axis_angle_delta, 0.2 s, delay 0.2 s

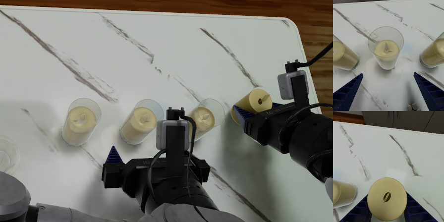R 392 -225 55, 68 19 -71, 26 -96 -1, 48. L 313 -10 51, 71 0 -70, 0 -100 0, 103. Camera 151 199 716, 31 -34 -89, -11 -94 32

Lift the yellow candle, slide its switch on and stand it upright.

right position: 0.0 -0.3 -1.5; rotation: 0.20 -0.77 -0.60 0.3; gripper: 0.3
left position: 0.0 0.0 0.0; rotation: -0.38 0.65 0.66 0.1; gripper: 10.3
